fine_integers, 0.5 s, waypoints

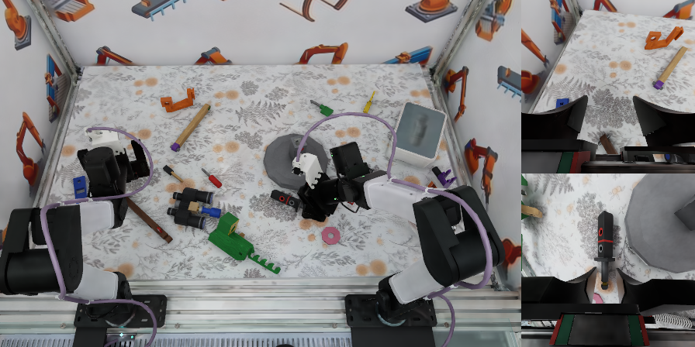R 255 -134 22, 22 62 -75, 87 -48 -14, 39. L 367 351 72, 90 21 -38, 23 -97 1, 92. Camera -177 -3 948, 50 -1 -87, 0 -100 1
25490,-13407,2159,-22431,-12476,-7288,3931,36707,35135,7167,-24936,-2951,-16737,9200

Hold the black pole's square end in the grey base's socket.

25377,-13401,2153,-22438,-12479,-7298,0,36713,35138,7179,-24932,-2951,-16741,9200
